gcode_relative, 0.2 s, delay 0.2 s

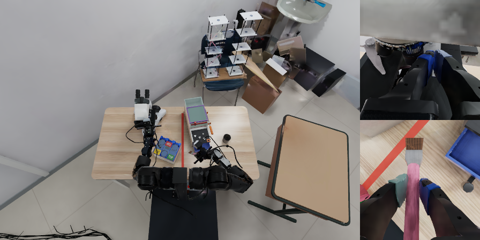R 217 -90 138, 26 48 -84, 70 -69 -18, 12. L 463 240 220, 99 13 -9, 14 -99 1, 0. Camera -167 -11 1354, 47 2 -88, 1 -100 -2

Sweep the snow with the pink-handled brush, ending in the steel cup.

T1 G91 G1 X28.0 Y-12.7 Z13.7 A-6.8 B6.3 C-9.1 S0.0
T2 G91 G1 X0.2 Y-0.4 Z0.6 A0.1 B0.1 C-0.1 S0.0
